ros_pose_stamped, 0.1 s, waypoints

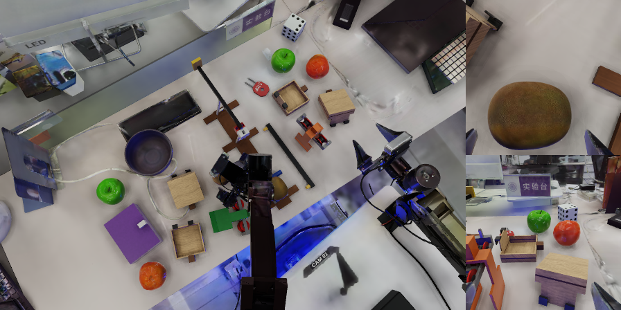R 244 -320 144, 99 -8 -10, -8 -100 -4, 84. L 415 51 48, 54 18 -82, 32 -95 0, 84. Camera 277 158 1062, 17 -16 -97, -63 -77 1
right_pose: {position: {x: 0.2444, y: -0.3199, z: 0.1442}, orientation: {x: 0.742, y: -0.044, z: 0.669, w: 0.014}}
right_gripper: {position: 0.0838}
left_pose: {position: {x: 0.4155, y: 0.0511, z: 0.0485}, orientation: {x: -0.942, y: -0.157, z: -0.294, w: 0.049}}
left_gripper: {position: 0.0838}

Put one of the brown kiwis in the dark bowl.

left_pose: {position: {x: 0.4226, y: 0.0514, z: 0.0393}, orientation: {x: -0.941, y: -0.151, z: -0.299, w: 0.049}}
